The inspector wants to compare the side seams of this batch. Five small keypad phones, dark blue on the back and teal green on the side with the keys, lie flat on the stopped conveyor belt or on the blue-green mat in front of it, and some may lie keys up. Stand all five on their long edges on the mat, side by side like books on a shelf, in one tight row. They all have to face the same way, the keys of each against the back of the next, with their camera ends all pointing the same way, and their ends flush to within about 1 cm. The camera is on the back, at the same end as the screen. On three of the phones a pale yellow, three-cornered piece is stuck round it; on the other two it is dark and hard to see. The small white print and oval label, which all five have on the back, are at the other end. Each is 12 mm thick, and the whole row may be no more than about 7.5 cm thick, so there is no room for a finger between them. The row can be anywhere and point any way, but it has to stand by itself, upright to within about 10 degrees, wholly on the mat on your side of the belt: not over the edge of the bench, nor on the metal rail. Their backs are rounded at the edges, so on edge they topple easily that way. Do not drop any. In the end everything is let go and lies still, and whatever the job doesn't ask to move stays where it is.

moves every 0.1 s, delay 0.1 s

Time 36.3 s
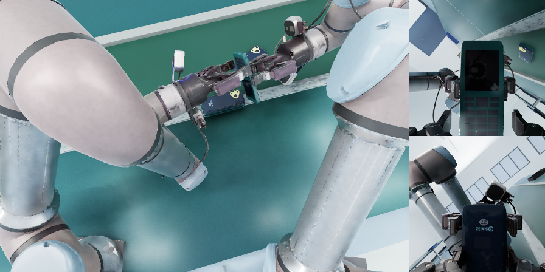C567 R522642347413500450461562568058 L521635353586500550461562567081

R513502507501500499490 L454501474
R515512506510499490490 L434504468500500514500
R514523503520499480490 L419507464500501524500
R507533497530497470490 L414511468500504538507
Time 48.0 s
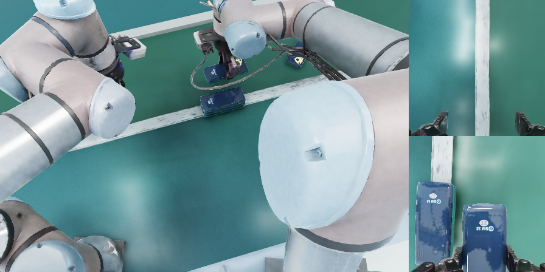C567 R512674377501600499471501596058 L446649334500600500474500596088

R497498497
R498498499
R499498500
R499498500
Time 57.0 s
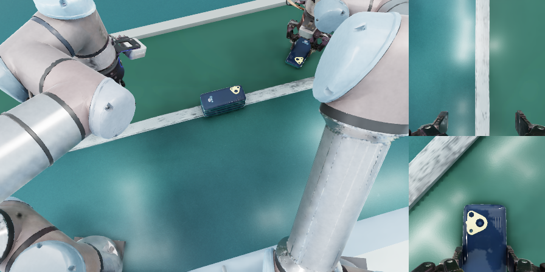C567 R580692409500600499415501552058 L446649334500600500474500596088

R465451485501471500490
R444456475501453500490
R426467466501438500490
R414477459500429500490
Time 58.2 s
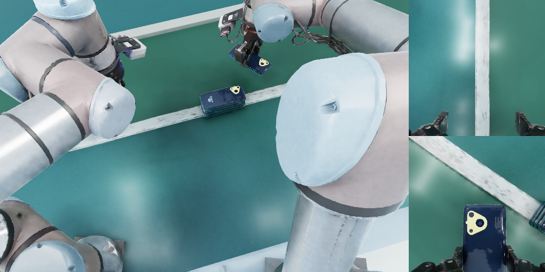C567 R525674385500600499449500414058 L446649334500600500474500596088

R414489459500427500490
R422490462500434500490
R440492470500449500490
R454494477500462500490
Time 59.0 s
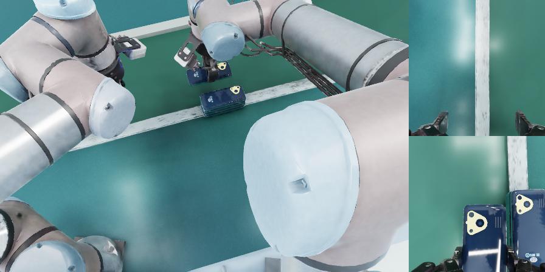C567 R498671372500600499525499403058 L446649334500600500474500596088

R498498499
R499498500
hold
hold
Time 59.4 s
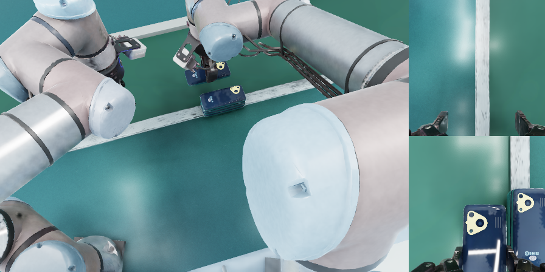C567 R498671372500600500526500404058 L446649334500600500474500596088

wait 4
R503501495
R507501490
R516503477
R524504466
R530505458
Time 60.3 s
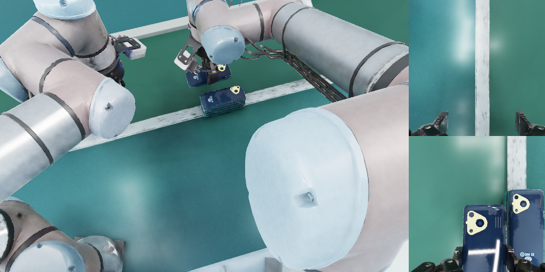C567 R499671369500600500526500404058 L446649334500600500474500596088

R534505454
R529508460
R524510468
R516512479
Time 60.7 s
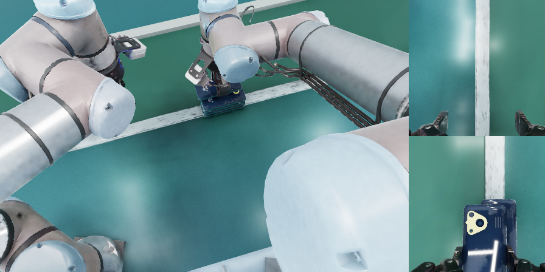C567 R507672359500600500526500404058 L446649334500600500474500596088

R510513487
R505510493
R503507497
R501504499
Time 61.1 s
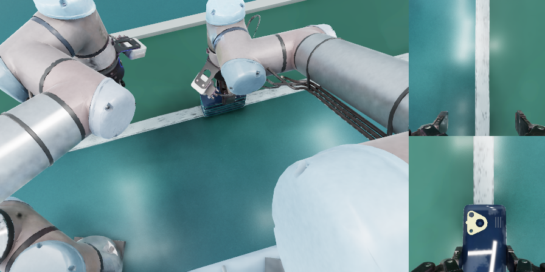C567 R509675355500600500526500404058 L446649334500600500474500596088

R501503500
R500502500500500500520
R500501500499500500520
R500501500499500500520
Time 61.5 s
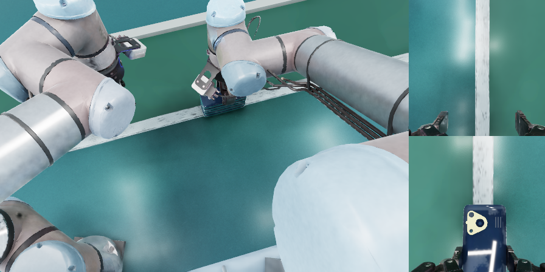C567 R510675355500600500526500404058 L446649334500600500474500596088

R500501500499500500520
R500493500500500500512
R500485500
R502465500502507501500
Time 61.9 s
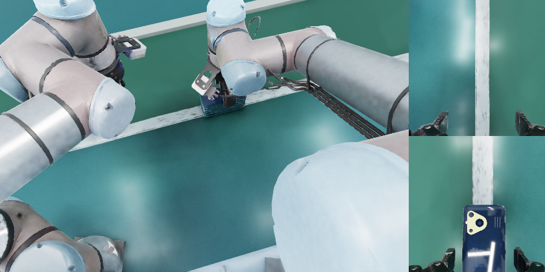C567 R510675355501600499526499404078 L446649334500600500474500596088

R504445499505514502500
R510448498509531505509
R514457496513546507509
R518472495515558511509
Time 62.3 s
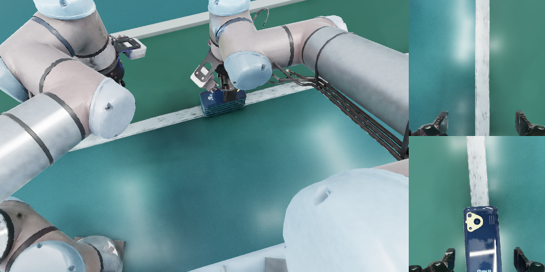C567 R511666355499600503515503401078 L446649334500600500474500596088

R520484494517565513509
R522490493517568517500
R522494493516569520500
R523495493516569524500 L506502503501500499500
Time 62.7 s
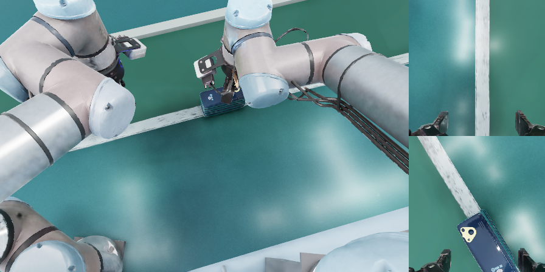C567 R515661353495598518464515408087 L446649334500600500474500596088

R523496493515568527500 L512504505
R523497493514567530500 L529509511501500497500
R522497492513566532500 L544514515501500495500
R522497492512565536500 L563519522502500493500
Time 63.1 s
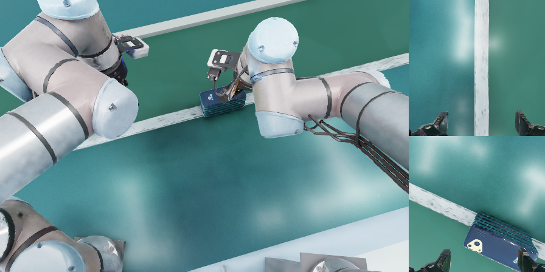C567 R521661352490593535418512445087 L448650335501600500474500596088

R522496492511564538500 L577522527503500491500
R522496492511562541500 L586524530503500490500
R523496492510560544500 L590525531503500490500
R523496492509558546500 L584524529502500491500
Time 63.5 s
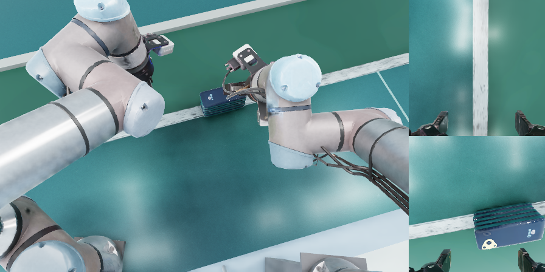C567 R527660350485584552402482501087 L468655342508600503473500596088

R523496492509556549500 L576522526502500492500
R522496492508554551500 L560517520502500493500
R522497491507552554500 L545513515501500495500
R521497492506547553500 L530508510501500496500
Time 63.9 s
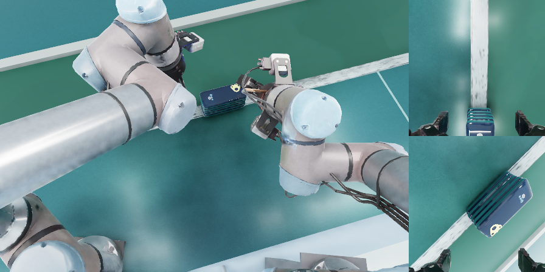C567 R532660349482574565422449537087 L483660347514599504473500596088

R520497492505542551500 L518505506
R516497493504533542500 L510502503
R512497494503525533500 L505501502
R508497496502516522500 L503500501
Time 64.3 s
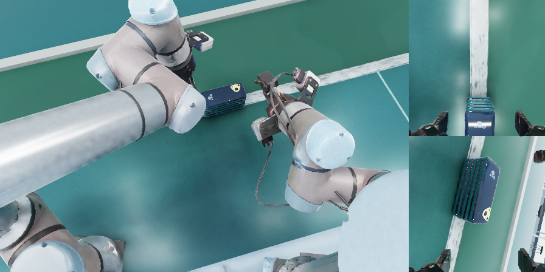C567 R536659348479562576467423554087 L489661349517598504473500596088

R504498497501509513500
R502499498501505507500
R501499498501502503500
hold
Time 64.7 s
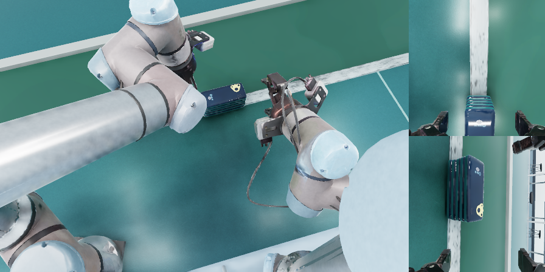C567 R538659347478558579484418556087 L489661349517598505473500596088

hold
hold
hold
hold
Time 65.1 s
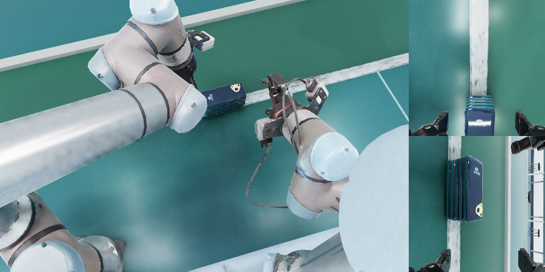C567 R538659347478557579485418555087 L489661349517598505473500596088

L499506500501500496487
L499511500502500492487
L499528500506500479487
L498543499509500468490
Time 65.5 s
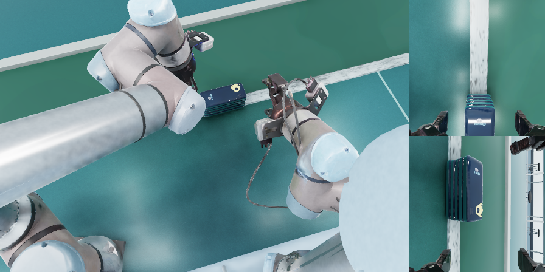C567 R538659346478557579485418555087 L490663350522597506473500596079

L503558501512500460500
L507567501513500455500
L513563502511500465500
L519557503508500474500
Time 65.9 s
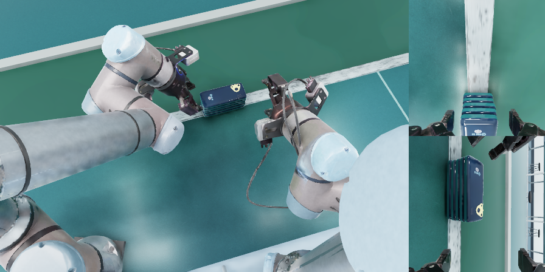C567 R538659346478557579485418555087 L491675351547587513473500596075

L519547502505500484500
L517536501503500491500
L511524501501500496500
L507514500
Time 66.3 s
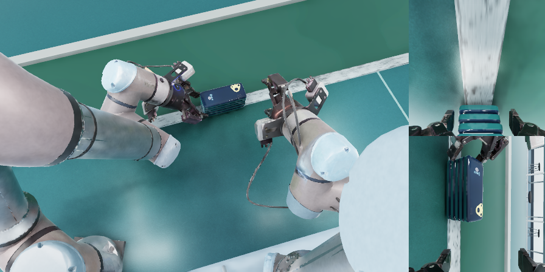C567 R538659347478557579484418555087 L495686351561577517473500596075

L504508500
L502503500
hold
hold
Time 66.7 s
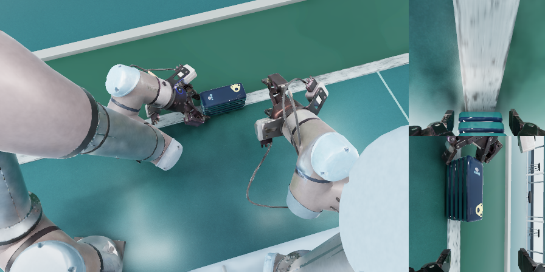C567 R538659347478557579484418555087 L497689351562577517473500596075

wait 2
L500501500
hold
L500502500
hold
L500502500
L500502500
L500502500
L500502500
L500502500
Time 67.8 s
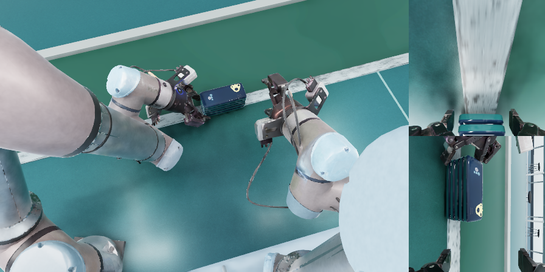C567 R538658347478557579484418555087 L497690351562577517473500596075

L500502500
L500502500
L500502500
L500502500
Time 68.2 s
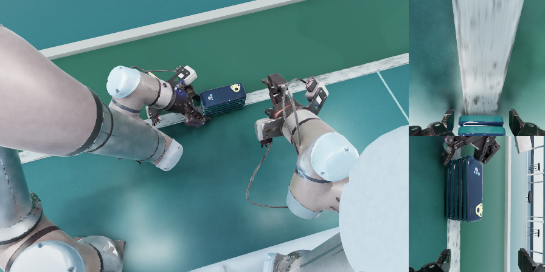C567 R538658347478557579484418555087 L497690351562577517473500596075

L500502500
L500502500
L500502500
L500500500
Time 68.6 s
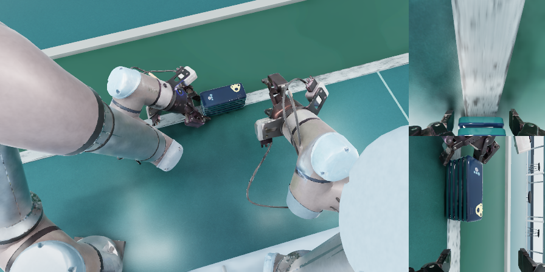C567 R538658347478557579484418555087 L497691351562577517473500596075

hold
L500499500
L499498500
L499497500
L499496500
L499496500
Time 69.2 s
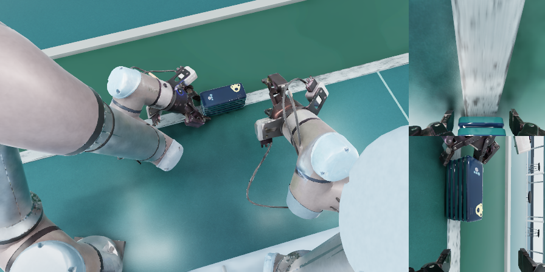C567 R538659347478557579484418555087 L497691351562577517473500596075

L499497500
L499498500
hold
hold
